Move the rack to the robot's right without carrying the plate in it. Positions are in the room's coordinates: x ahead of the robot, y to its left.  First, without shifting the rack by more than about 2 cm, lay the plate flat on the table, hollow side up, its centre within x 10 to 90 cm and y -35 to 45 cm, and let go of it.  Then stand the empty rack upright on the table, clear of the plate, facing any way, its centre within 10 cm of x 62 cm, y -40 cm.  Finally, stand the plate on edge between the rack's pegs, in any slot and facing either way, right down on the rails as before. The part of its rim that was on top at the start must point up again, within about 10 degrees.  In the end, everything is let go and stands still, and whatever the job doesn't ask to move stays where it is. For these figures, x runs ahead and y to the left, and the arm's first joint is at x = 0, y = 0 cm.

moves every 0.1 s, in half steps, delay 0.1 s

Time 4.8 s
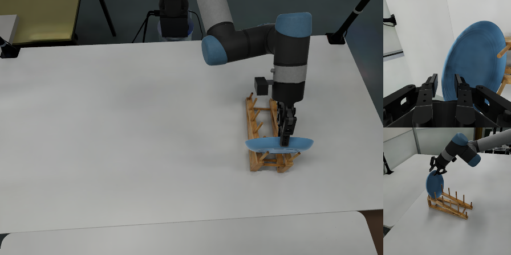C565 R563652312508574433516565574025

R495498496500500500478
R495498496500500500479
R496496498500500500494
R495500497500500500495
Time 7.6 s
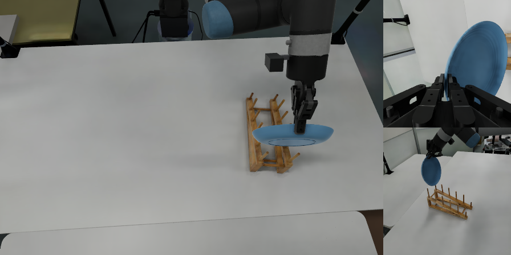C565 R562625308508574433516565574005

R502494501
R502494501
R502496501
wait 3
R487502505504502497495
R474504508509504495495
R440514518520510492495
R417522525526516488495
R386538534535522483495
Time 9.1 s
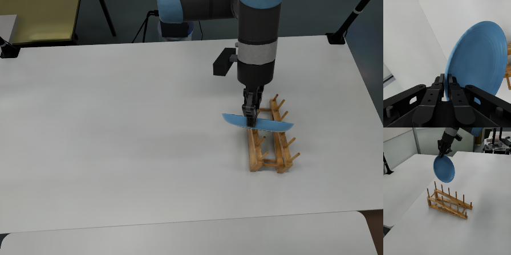C565 R535634317511590458539535585005

R397604535543526479495
R400610537543524479495
R401618539545524479495
R402622544545524479495
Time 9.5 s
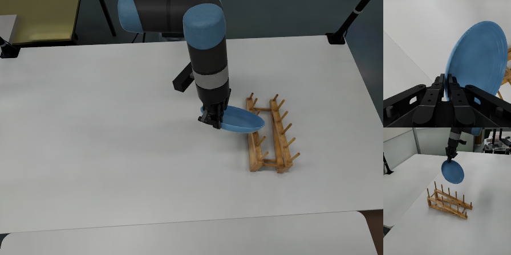C565 R517651324519596481555506584005

R403624545545526479495
R405624550545526479495
R406626553546526478495
R409624556546524478495
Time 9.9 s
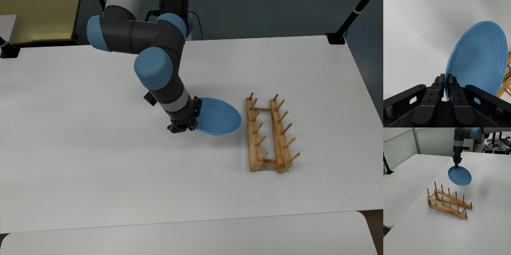C565 R499671332530595503566477572005

R411624557543524479495
R415620557540522481495
R417618558537520482495
R432604550528516487495
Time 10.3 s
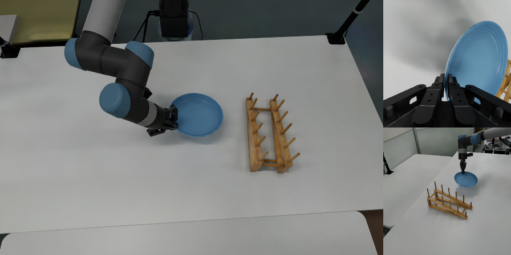C565 R484691341544588521570452553005

R444594542522512491495
R464574529514506493495
R475562519509504495495
R490542511
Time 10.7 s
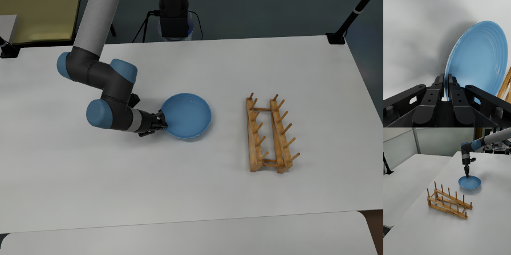C565 R475705348550582528570443542005

R497530507
R497518505
R497516505
R499514506
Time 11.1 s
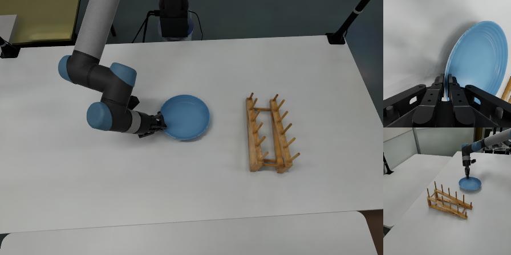C565 R474708348550582528570443542005

R500512504
R500512504
R498508504
R499504502
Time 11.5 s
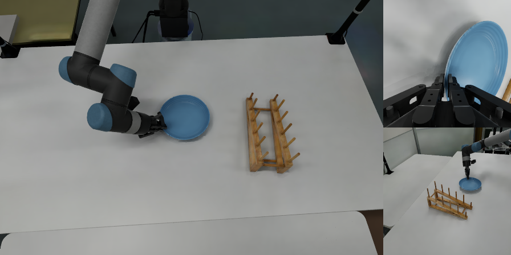C565 R474710349551581528570442541005

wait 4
R500502500
R500504500
R500506500
R500506500
R500506500
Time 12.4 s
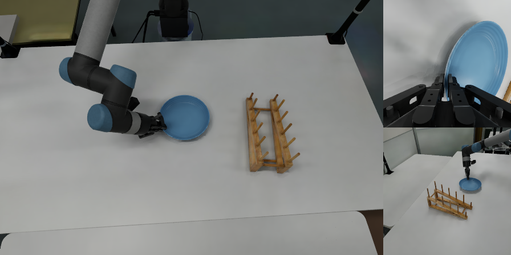C565 R474710349551581528570442541005

R500506500
R500506500
R500506500
R500500500
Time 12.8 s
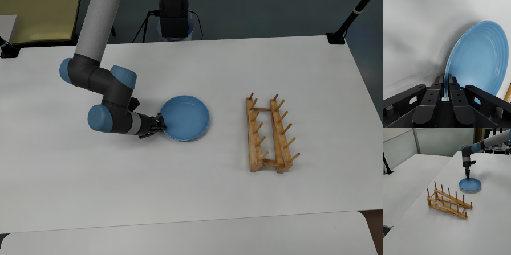C565 R474711349551581528570442541005

hold
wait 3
R502498501500500500514
R504496502500500500512
R504496502500500500512
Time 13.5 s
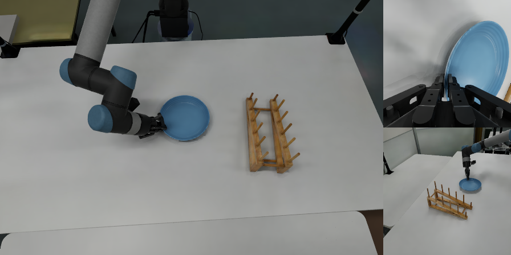C565 R474711349551581529570442541010

R504496502
R503496499
R503496499
R503496499
R503496499
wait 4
R495490497500500500509
R491482496500500500509
R484462488499500502515
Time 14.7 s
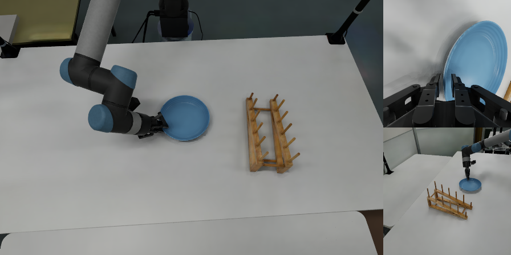C565 R474710349551581529570442541022

R481446484499502502507
R498428481497506507510
R521422484497510512500
R565420484494516522508
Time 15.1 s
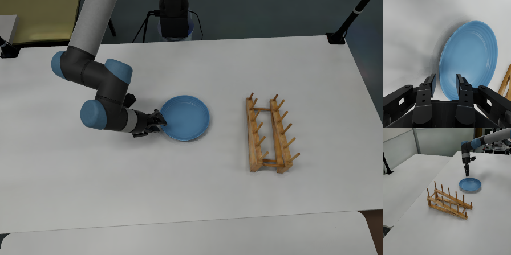C565 R473701346550583527572444540034

R592422488495520524500
R617424492493524528508
R623426492493524528500
R627428494493524530507
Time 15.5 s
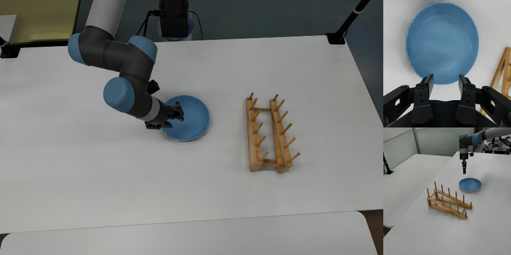C565 R490686344539590518585457532043

R625428493493524530500
R625428493493524530505
R625430493493524530500
R630442493493524528500
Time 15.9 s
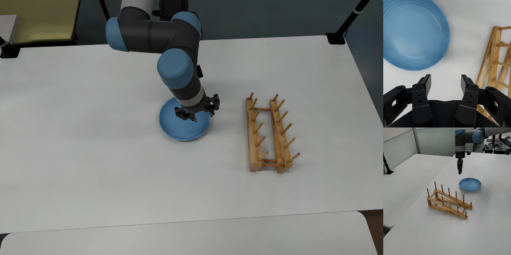C565 R513673343524597509595475519049

R632454492493522528500
R639478491495520524500
R641496492495518524500
R628510492495516520500
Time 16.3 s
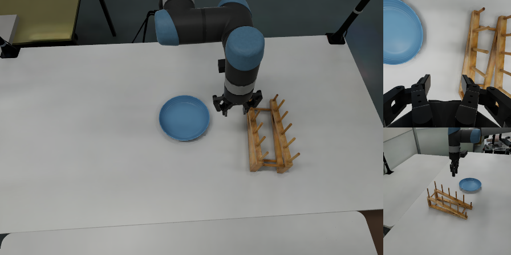C565 R538665341508600503599492507050

R613512492496514518500
R579512493499510511500
R555512495500508509500
R523510498
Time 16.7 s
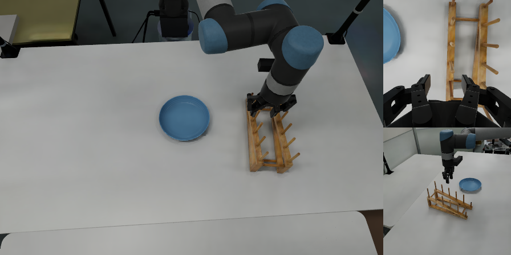C565 R557666340499600500600501499050

R509510500
R498510499
R498510499
R498508499
R498508499
R498506499
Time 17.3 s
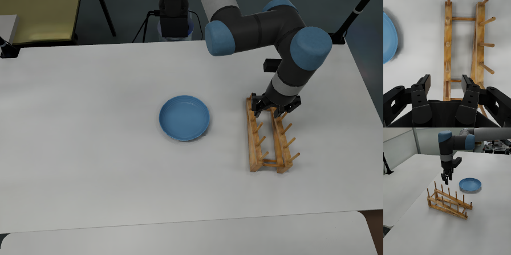C565 R559666340497600500600503497050

R498504499
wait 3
R500510500
R501520498
R503542499500500500485
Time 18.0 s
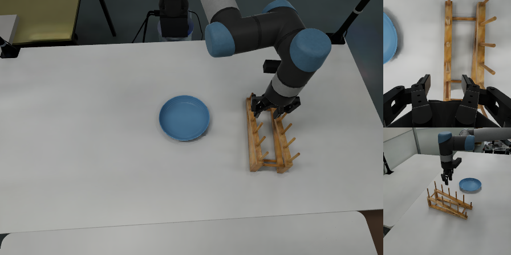C565 R559668340497600500600503497050

R503558499500500500485
R502570501500500500479
R502570501500500500493
R502560501500500500494
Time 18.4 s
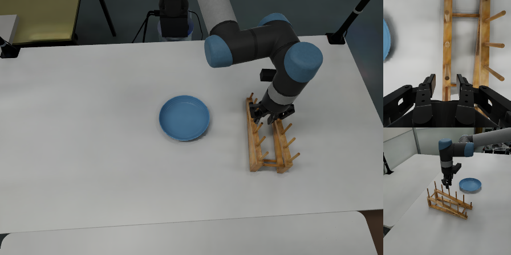C565 R559678340497600500600503497031

R501550503
R501532503
R501520503
R502508501500500500494
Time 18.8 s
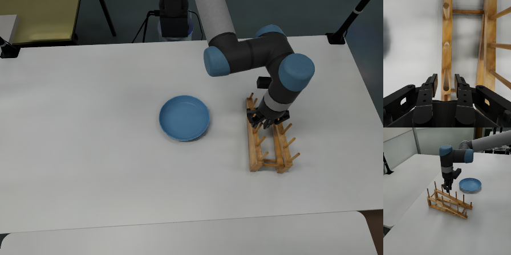C565 R559685340497600500600503497028

R502506501500500500494
R501504503500500500472
R501504503500500500478
R501502503500500500479
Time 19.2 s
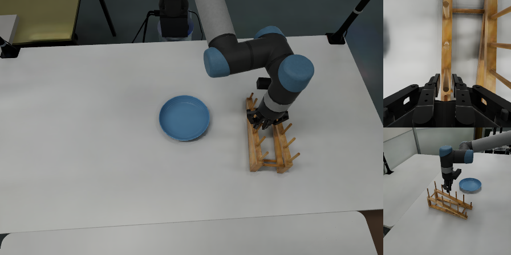C565 R559686340497600500600503497014

R502500501500500500492
R502500501500500500491
R502500501500500500491
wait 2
R502486501
R502472501
R502442501
R501418498
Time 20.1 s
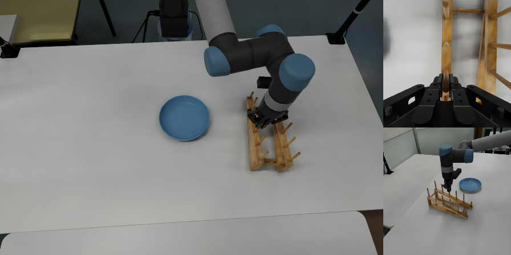C565 R559684340497600501600503497009

R501418498
R501434498
R501460498
R501474498
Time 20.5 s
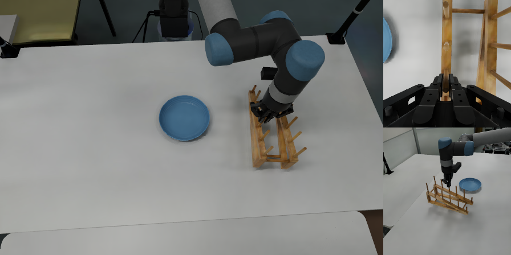C565 R559674340497600501600503497009

R501484498
R501486498
R501486498
R501486498
R501490498
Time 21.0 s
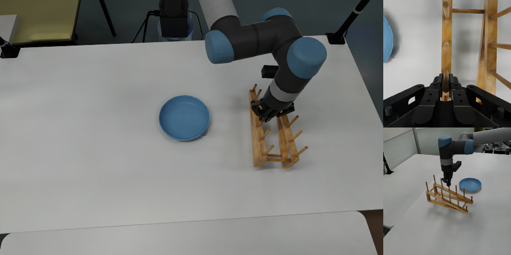C565 R559672340497600500600503497009

R501494498
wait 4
R487498500
R472498502
R436500505501498498491
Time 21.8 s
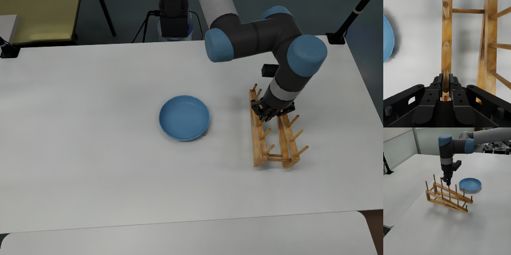C565 R558671340497600500600503497009

R411502506501496498491
R376502509500494500491
R362502512500492500491
R348502512502492501491
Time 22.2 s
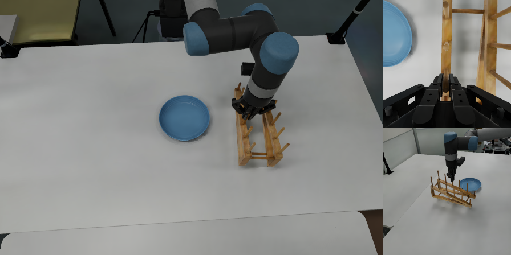C565 R542671341498600500600502500009

R346502511502492501491
R348502512502494501491
R348504512500494500491
R348504512500494500491
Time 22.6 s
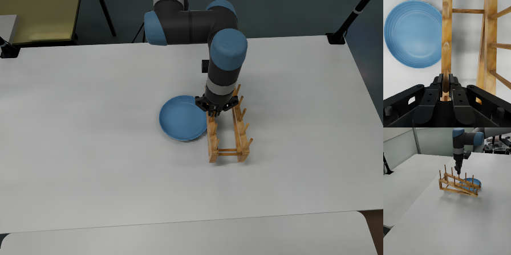C565 R515671343497600500600503505009

R348504512500492500491
R349504514500492500491
R349504514500492500491
R349504514502494501491
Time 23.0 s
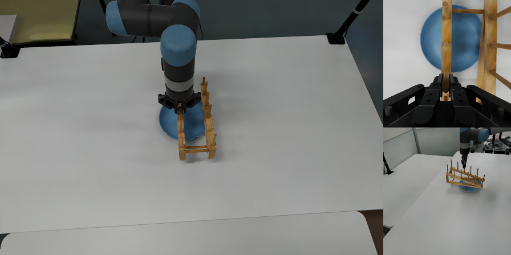C565 R488671345498600499600502510009

R348504512502492501491
R347504514502492501491
R347504514500492500491
R349504514501494498491
